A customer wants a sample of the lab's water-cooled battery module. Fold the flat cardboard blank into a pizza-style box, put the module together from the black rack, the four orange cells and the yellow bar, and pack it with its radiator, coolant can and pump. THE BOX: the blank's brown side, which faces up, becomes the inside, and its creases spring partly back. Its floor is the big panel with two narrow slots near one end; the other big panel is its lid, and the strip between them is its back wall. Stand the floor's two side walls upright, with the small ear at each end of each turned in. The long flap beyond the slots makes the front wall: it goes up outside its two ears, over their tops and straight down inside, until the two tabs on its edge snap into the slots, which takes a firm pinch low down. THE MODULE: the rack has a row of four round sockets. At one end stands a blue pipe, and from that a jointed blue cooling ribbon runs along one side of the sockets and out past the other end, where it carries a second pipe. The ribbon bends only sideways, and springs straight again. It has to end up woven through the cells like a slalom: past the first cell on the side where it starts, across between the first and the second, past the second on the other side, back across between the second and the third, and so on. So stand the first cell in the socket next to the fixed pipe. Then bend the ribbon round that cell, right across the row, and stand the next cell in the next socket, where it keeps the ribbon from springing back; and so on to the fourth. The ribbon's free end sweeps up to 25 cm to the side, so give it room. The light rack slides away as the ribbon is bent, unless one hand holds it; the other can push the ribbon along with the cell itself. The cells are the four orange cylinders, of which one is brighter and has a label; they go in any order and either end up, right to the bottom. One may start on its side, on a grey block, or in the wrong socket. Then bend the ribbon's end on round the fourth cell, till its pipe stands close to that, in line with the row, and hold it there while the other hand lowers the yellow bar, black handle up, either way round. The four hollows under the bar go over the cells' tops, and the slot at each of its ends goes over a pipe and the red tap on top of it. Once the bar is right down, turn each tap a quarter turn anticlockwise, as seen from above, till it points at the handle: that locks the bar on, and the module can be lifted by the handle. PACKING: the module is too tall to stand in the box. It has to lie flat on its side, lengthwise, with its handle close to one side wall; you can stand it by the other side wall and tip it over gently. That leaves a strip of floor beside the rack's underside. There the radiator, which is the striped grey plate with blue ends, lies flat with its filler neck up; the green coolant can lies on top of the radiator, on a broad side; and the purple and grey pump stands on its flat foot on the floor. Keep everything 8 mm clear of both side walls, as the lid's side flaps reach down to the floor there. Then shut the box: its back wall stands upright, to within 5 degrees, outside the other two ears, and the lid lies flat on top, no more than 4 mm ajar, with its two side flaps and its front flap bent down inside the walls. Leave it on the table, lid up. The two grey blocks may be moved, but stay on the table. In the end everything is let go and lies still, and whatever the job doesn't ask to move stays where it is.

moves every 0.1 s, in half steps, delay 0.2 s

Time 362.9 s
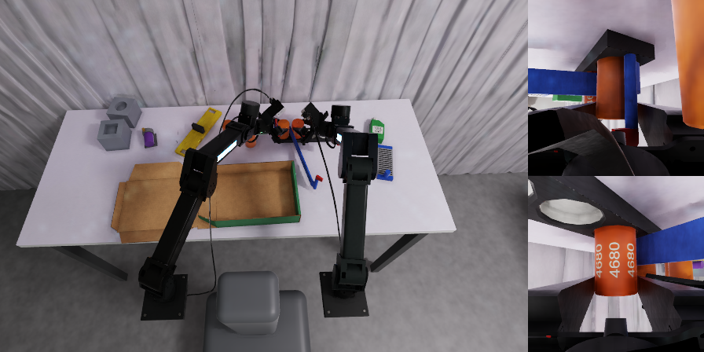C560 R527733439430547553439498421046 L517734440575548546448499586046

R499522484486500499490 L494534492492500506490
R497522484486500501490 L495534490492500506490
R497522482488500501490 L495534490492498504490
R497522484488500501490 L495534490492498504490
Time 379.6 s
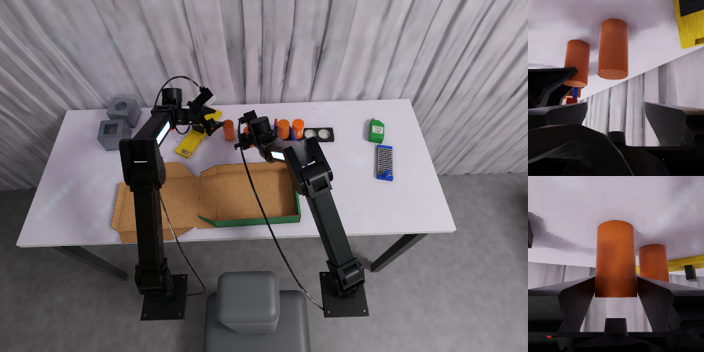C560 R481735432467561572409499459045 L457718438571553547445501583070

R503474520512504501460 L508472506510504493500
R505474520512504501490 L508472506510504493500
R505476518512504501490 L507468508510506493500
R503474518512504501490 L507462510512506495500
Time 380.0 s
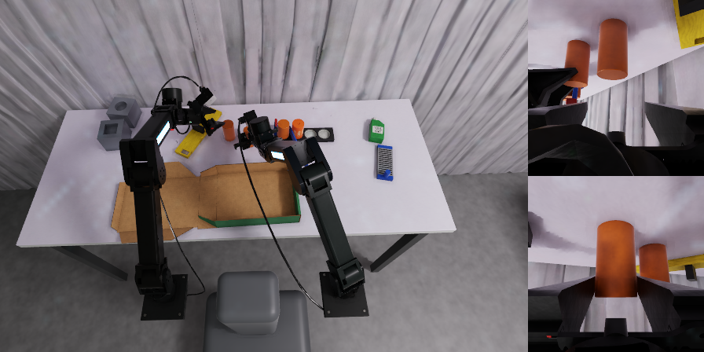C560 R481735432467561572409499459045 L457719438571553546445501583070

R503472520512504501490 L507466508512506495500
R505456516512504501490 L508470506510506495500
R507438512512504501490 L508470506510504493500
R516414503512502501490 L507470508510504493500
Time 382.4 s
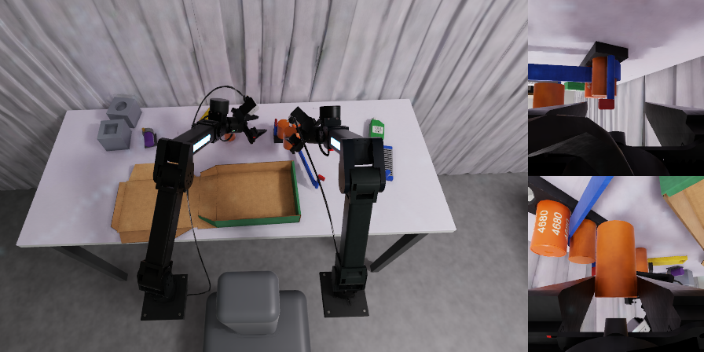C560 R518718416440563549436498424045 L496725435580542542454500589070

R501464520516498499490 L562476500513510489500
R501466520516500499490 L550478509513508489500
R501464520516500499490 L543480521513504491500
R501464520516500499490 L545484517511504491500
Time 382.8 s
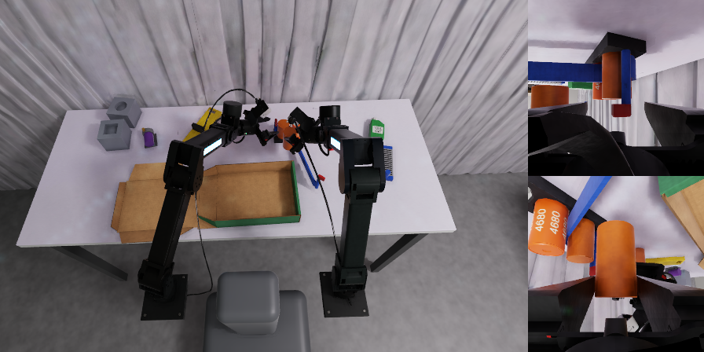C560 R518718416439563549437499423045 L507727435582540541456499590070

R501466520516500499490 L536480506508506493500
R501466520516500499490 L530478508508506493500
R501466520516500499490 L523478513508504493500
R501466520516500499490 L523482513508504494500
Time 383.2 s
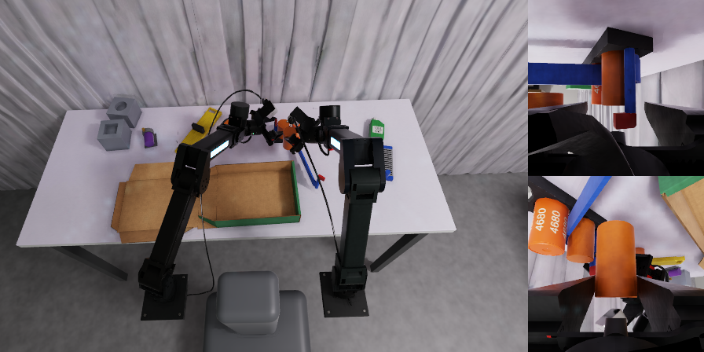C560 R518717416439563549437499423045 L514729437583538541456498590070

R501466520516500499490 L523482509506504494500
R501474516512500501490 L524478505506506492500
R501484510506500500490 L522476507508506493500
R502492506 L520478507508504493500
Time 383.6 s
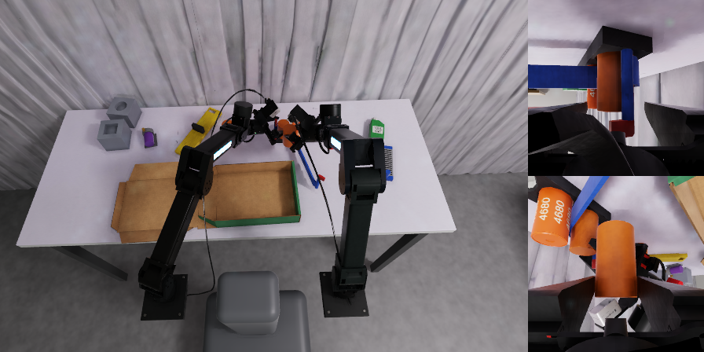C560 R518714418439560552437503423045 L516731439583538541456498590070

R502494504 L522478507508504494500
R502494502 L520474507508506494500
R502494504 L514472505508506493500
R502496502 L508472502508506493500
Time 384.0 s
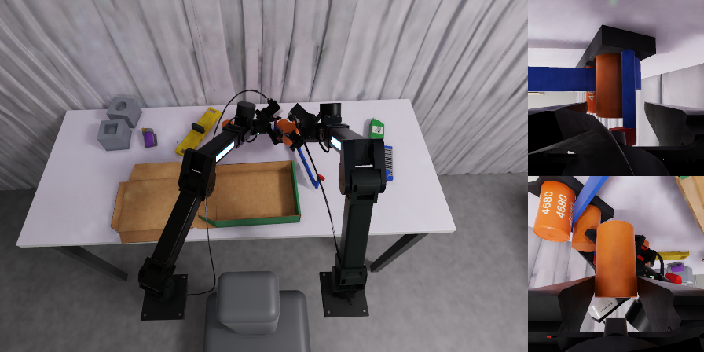C560 R518714418439560552437503423045 L518732440583538542456498590070

R502494502 L508470502508506493500
R502496502 L508470500508506493500
R502496502 L508470500508506493500
R502496502 L510470503508506493500
R502496502 L510466503508506493500
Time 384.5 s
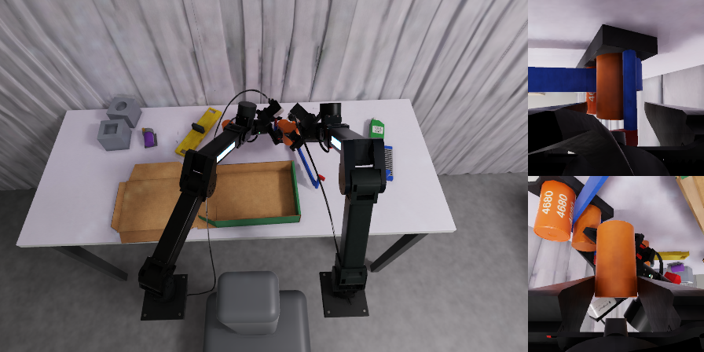C560 R518714418439560552437503423045 L518733440582539541456499590070

R502496502 L508466502508506493500
R502496502 L508470502508506493500
R502496502 L508468502508506493500
R500496502 L510468503508506493500
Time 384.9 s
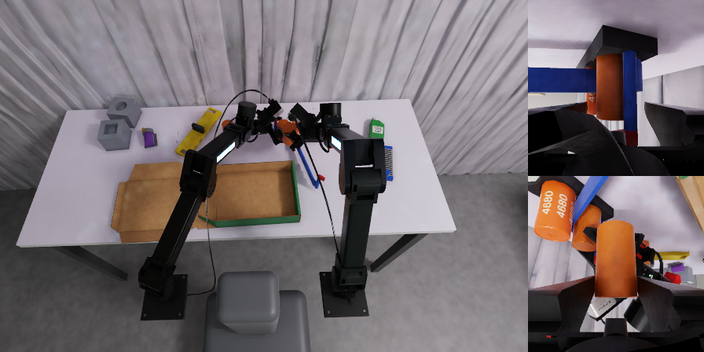C560 R518714418439560552437503423045 L518733440582539541456499590070

L510468503508506493500
L508470500508506493500
L508470500508506493500
L508468502508506493500
L510464505510506493500
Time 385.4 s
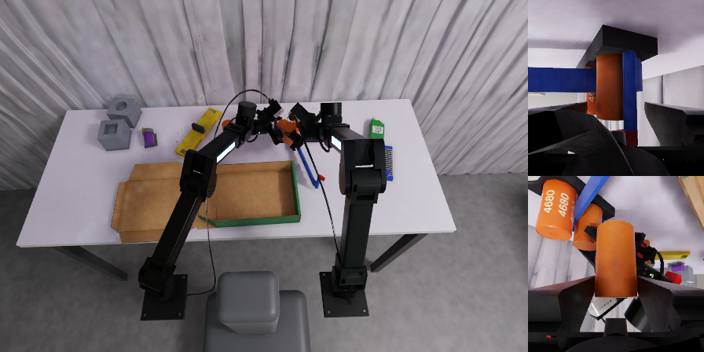C560 R518714419439560552437503423045 L518733440582539541456499590070

L510464503510506493500
L508468502508506493500
L508468502508504493500
L508468502508506493500
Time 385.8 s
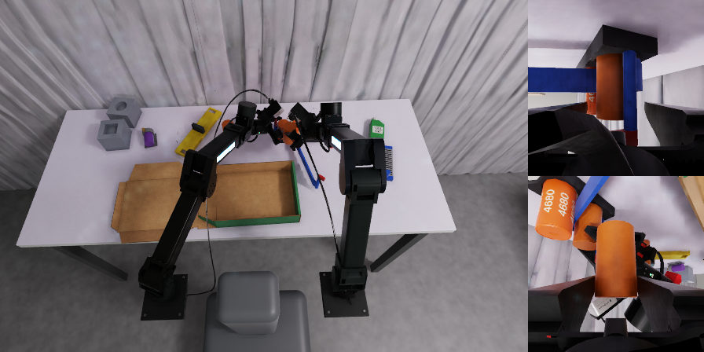C560 R518713419439559552437503423045 L518733440582539541456499590070

L508466504510506493500
L510464505510506493500
L510466503510506493500
L508468502508506493500
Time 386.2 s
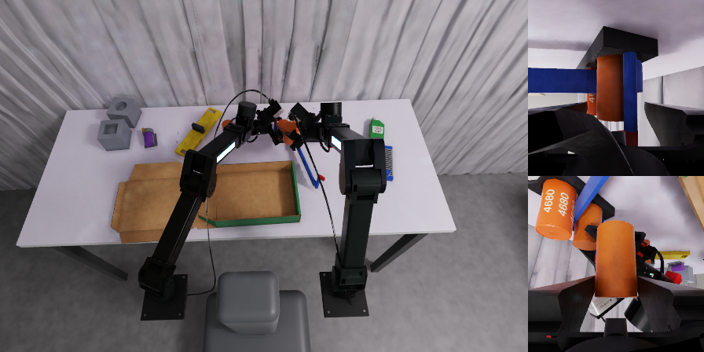C560 R518713419439559552437503423045 L518733440582539541456499590070

L508468502508506493500
L508468502508506493500
R500504500 L508472502508504493460
R498510498498498500490 L506476502510504493460
R496514498496498502490 L504482502508502494460
R496518496494498502490 L506480502506502494460
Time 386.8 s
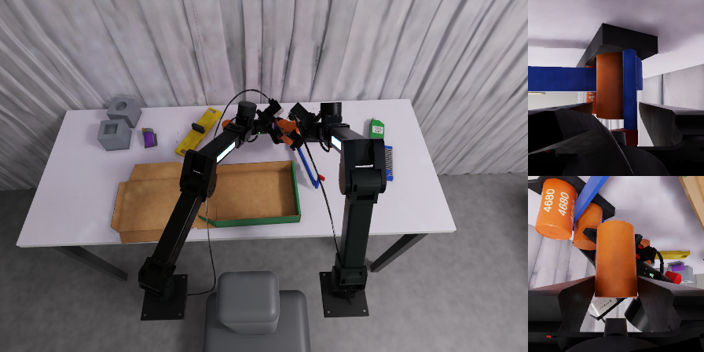C560 R518713419439559553437504423045 L518733440583538542456498590051

R496524494492498502490 L504480502506502494460
R498524494492498502490 L504480502506504496460
R498542502494500502490 L506480502506504496490
R499560510 L506482502504504496490
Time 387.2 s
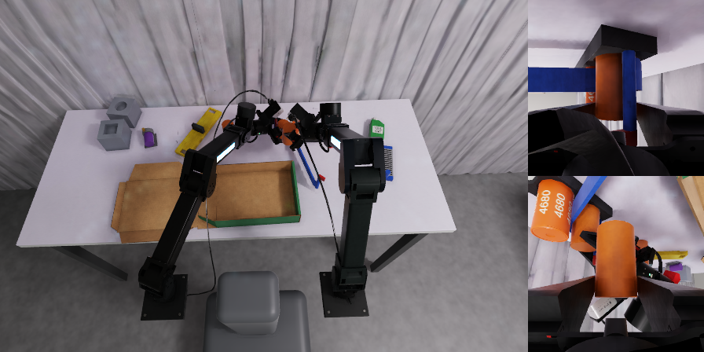C560 R517715419438559551438502422045 L518733440583537542456498590046

R511558511 L504486500
R520542507 L504490500504502496490
R536520504 L498510498498500502490
R548512501 L494532494492496507490
